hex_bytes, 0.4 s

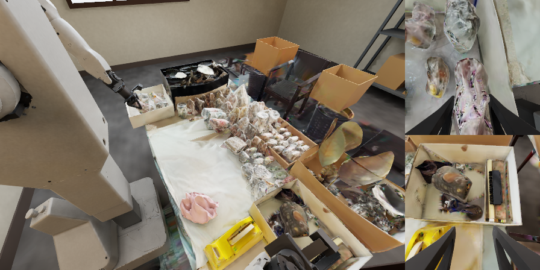R 249 529 69, 59 75 31, 46 0 -89, 49. L -402 610 846, 53 85 2, 28 -15 -95, 44. Camera 721, 0 72 69, 100 0 0

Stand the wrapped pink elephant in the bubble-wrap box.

8008008008008008007407887DB8D27F48058009EB
